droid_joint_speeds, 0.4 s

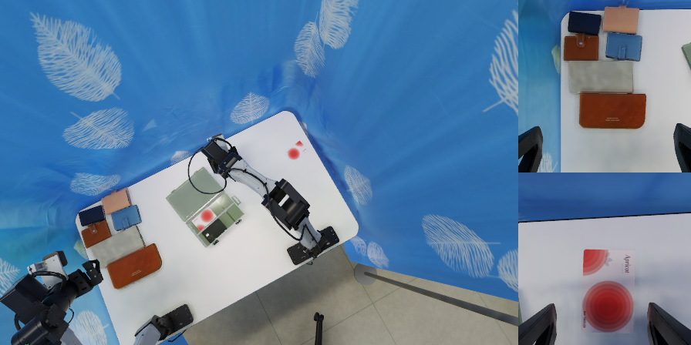R joints 22 120 86 -32 10 22, 465 -156 55, 45 -1 -89, -4 -100 -1, 68. L joints 13 76 99 -85 6 11, 268 356 321, 48 0 -88, 1 -100 0, 98. Camera 106 -144 1192, 20 -9 -97, -46 -89 -1

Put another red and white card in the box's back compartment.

[0.00, 0.01, 0.00, 0.01, 0.01, -0.01, 0.31, 0.00, 0.00, 0.00, 0.00, 0.00, 0.00, 0.00]
